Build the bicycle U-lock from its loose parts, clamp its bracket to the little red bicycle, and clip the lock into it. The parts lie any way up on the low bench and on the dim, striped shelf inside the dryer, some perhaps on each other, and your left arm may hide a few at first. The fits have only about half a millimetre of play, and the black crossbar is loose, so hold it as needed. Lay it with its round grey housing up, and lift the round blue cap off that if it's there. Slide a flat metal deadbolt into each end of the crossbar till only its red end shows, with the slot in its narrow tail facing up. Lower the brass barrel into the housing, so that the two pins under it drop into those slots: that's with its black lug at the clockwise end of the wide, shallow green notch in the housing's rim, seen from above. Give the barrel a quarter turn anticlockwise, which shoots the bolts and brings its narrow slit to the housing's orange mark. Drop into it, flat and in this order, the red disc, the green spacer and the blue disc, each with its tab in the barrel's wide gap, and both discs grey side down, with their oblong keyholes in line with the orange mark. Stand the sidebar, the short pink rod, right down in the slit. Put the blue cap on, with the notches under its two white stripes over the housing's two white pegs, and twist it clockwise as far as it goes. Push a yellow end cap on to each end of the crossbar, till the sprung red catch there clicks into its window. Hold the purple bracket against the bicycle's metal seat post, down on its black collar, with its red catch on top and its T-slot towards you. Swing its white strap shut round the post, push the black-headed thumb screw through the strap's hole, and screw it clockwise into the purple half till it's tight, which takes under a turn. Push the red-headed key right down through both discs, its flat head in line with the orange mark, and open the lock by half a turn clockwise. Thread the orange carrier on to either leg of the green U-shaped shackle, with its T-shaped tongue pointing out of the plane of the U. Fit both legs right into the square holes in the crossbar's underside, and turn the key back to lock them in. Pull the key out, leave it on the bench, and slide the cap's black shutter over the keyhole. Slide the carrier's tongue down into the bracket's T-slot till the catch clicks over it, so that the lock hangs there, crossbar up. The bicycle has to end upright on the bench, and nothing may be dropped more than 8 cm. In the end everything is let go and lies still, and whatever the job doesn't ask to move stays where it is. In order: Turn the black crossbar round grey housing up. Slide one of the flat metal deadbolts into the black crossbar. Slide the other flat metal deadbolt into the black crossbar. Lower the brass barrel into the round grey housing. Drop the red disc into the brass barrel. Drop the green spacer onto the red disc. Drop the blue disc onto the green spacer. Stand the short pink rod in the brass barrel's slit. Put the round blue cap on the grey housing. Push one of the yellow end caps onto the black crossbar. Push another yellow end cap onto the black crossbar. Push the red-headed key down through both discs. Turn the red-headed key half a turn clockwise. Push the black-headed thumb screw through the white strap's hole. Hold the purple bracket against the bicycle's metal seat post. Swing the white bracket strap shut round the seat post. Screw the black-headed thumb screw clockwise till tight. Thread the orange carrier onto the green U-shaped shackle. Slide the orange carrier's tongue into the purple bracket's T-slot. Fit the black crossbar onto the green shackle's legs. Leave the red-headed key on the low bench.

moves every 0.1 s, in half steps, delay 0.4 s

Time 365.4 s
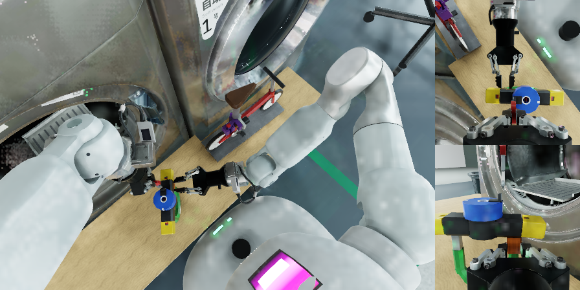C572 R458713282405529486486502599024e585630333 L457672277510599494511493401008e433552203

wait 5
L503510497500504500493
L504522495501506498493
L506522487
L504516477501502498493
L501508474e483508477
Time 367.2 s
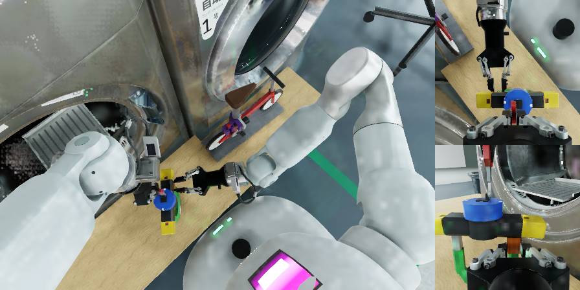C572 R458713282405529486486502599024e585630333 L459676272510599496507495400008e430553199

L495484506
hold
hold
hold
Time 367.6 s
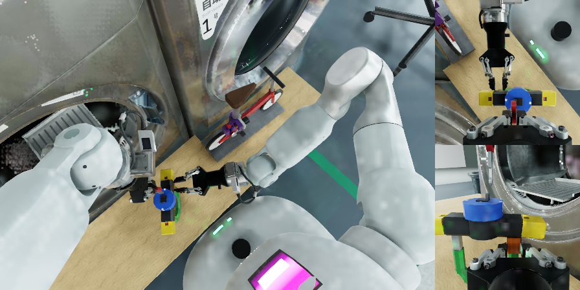C572 R458713282405529486486502599024e585630333 L458671273511599494507494400008e431552199

L499510504497500500493
L499522513
L501530517497502500493
L501534514
L500528506497504500493
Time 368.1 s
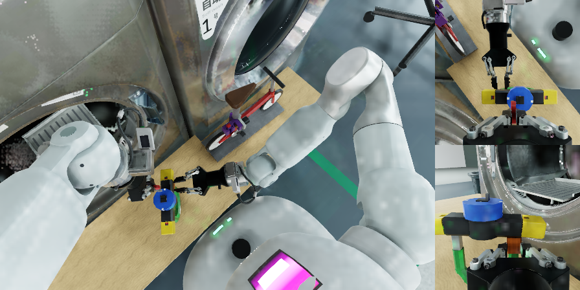C572 R458713282405529486486502599024e585630333 L457669274510599495507495400008e432552198

L501522496
L502512486e487512494
L503506476e486508482
L507502471
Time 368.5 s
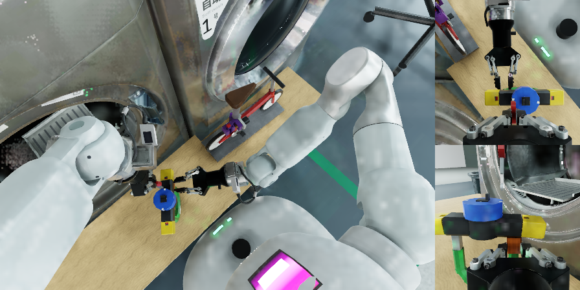C572 R458713282405529486486502599024e585630333 L457674277510599494506493400008e431554203

L503500473
L497496492
L493494508
L492472512
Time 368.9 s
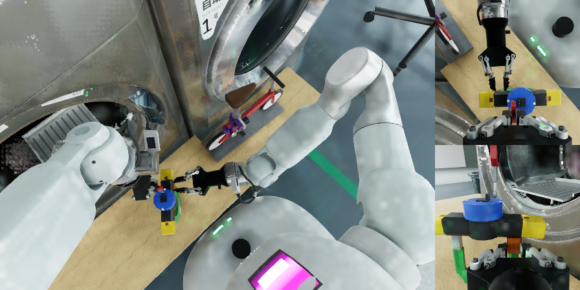C572 R458713282405529486486502599024e585630333 L458676274510599493505492400008e430555202

L494452510
L494464510
L495484509
hold
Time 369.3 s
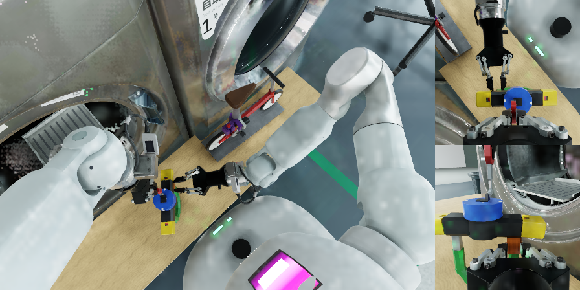C572 R458713282405528486486502599024e585630333 L458674272510599493505492400008e430554200

hold
hold
L479500482501498498493
L461500460504494495493
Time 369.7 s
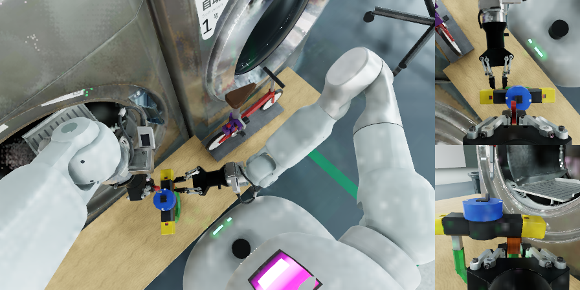C572 R458713282405529486486502599024e585630333 L457669273510599493505492400008e430553198

L450500448504492493493
L450498451505492491493
R503482500 L453512453508486488493
R506464502 L457524455512480484493e454558398
R515450510500506503490 L469540459514476478493e451576395
R518438519500514506490e556490491 L479552466517472472493
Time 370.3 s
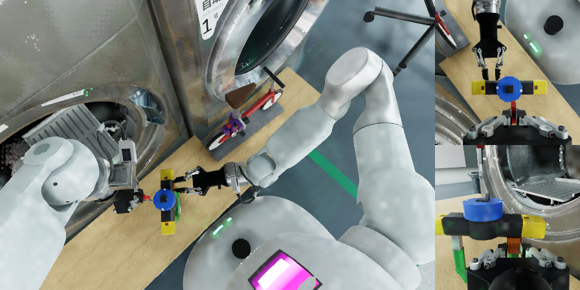C572 R458713282405529486486502599024e585630333 L450669266513599495507494400008e426555188

R524430521499518510490e566496486 L484558467517472472493
R526424525499522513490 L485556471517472472493
R532430528501524511490 L490556475517472472493
R533434523501522511490 L491558476517472472493
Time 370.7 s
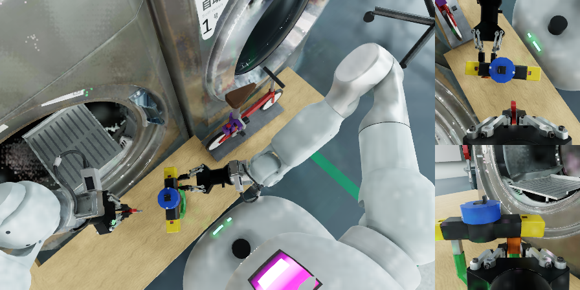C572 R462711285406533490490501599024e590627332 L441675258524597506520501402008e419565170

R536438523499522510490 L497558482515472471493
R536438526501524511490e558502476 L501558487514472472493
R534438525501524511490e554506475 L509560492515472474493e502578446
R532434531502524513490 L518562495514472472493e504572456
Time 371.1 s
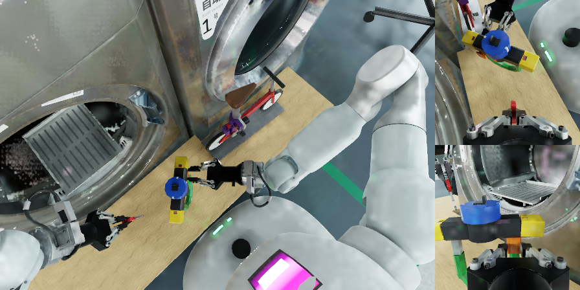C572 R471704292405531507507500600024e602626329 L438685254539589523538507408008e415580154

R532434531504526514490 L530564500512474471493
R539442526501526511490 L534566503512474471493
R538446523501526511490 L542566507512474474493
R540446524502528513490 L547568507510476474493
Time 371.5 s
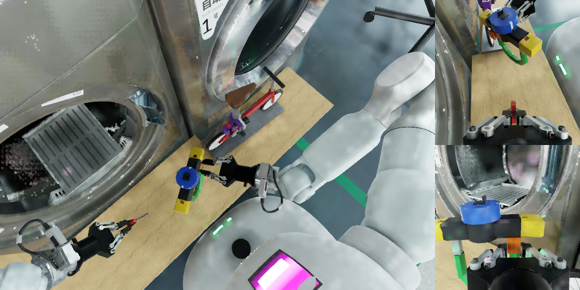C572 R482699299408530525526499597024e612627325 L438695253548577542555510417008e415593143

R538452523501528514490e516528485 L553568507509478471493
R537452522502528515490e517532483 L554570508508478473493
R533450532504528514490 L549572498504484480493e481548542
R524454527502522513490 L543566493500492484493e488546535
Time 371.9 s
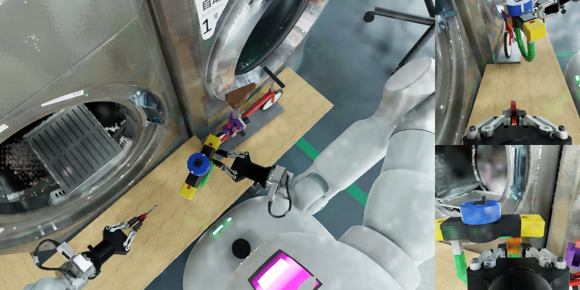C572 R493693306415527545546497589024e617628322 L443705258551561561572509431008e414602142

R508462512501512511490 L529548491498496490493
R505468510501510511490e513524485 L519540490
R506470511502512510490e517528480 L511528496
R507464522504514511490 L507526498
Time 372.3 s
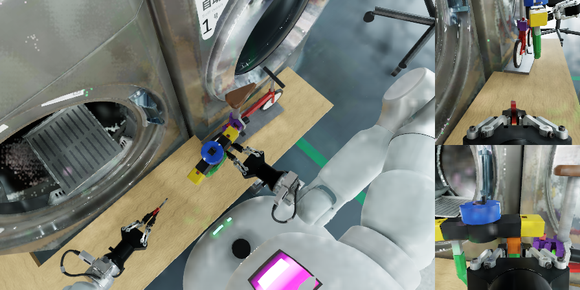C572 R505690312426524562564496577024e619634319 L450714262549547573582503443008e410608149

R492462515502506513490 L507516498e500518500
R492470506502504510490 L506514500e502518494
R498472509502506510490e515518483 L504518495
R496472510502506510490e518520479 L505522491
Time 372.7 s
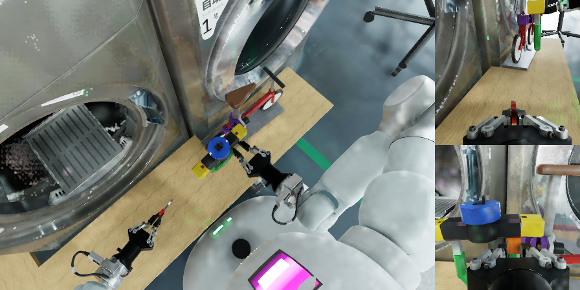C572 R510690314432524569571496570024e621637317 L452721261550546573583500444008e409613153

R497466519504508511490 L505516497
R498466517504508511490 L504514501
R496472510502506510490 L504514501
R491470511502504510490 L506510500e502514494
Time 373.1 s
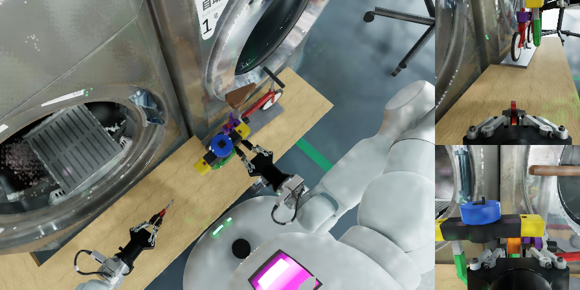C572 R512690315435524572574497567024e623640315 L453723261550546573583500444008e409615154

R485466508504502511490 L504504498e504512490
R486472504502500510490 L501506493
R486472504502498510490 L501508493
R488472505503500508490 L500504497
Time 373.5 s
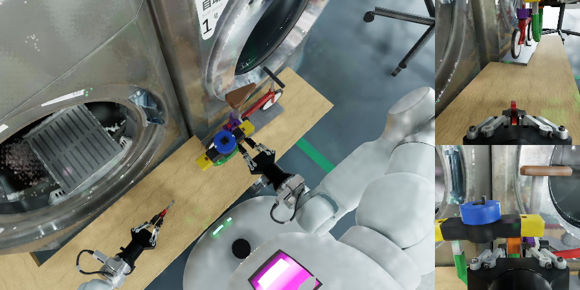C572 R515690317439524576577497563024e626642312 L453725262550546573582500443008e409616155

R489472506503500508490 L501504498
R489480501502498507490
R494488500
R497494503
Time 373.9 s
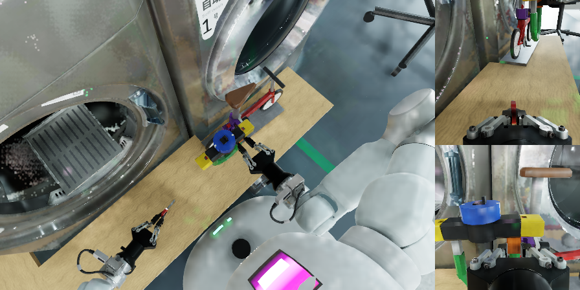C572 R514689318439523576577497563024e626642311 L453725261550546573582500443008e409618154

R499494502
hold
hold
hold
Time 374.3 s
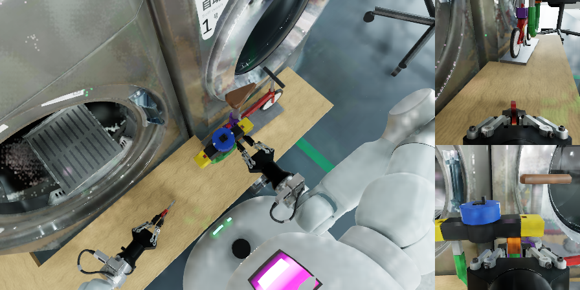C572 R513686318438521576577499563024e626642311 L454726261550547573582500443008e409618154

hold
L500504500
L500510500
L500508500500500500539
Re507506492 L501502498500500500539
Re507506492 L500500500501500498532
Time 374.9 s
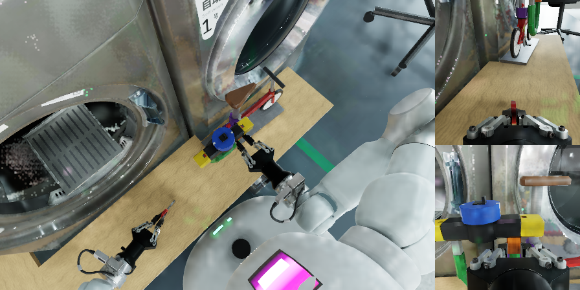C572 R513686318438520576577499563024e626642311 L454726261550547573583500444008e409618154

L500498500501500498513
hold
hold
hold
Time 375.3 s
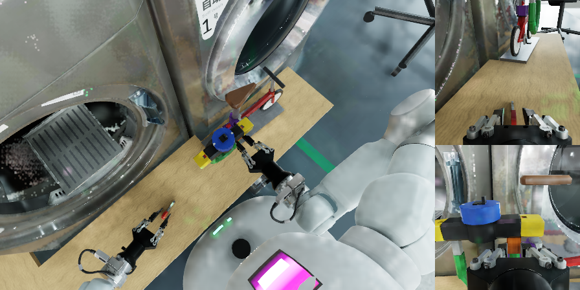C572 R513686318438520576577499564024e627643311 L453727261550547573583500444038e409618155

hold
L502472501
L502444501
L502432515512504511500e516484448
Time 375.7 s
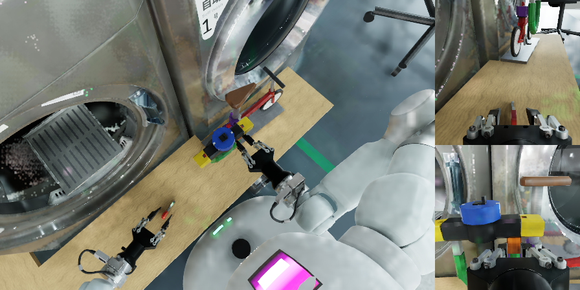C572 R513686318438520576577499564024e627643311 L453727261550546573583500444046e409618154

Re515510483 L505434528521506521500e516494458
Re517512480 L513450530523508523500
R498494506 L522460530524510524500
L520462541526512522500
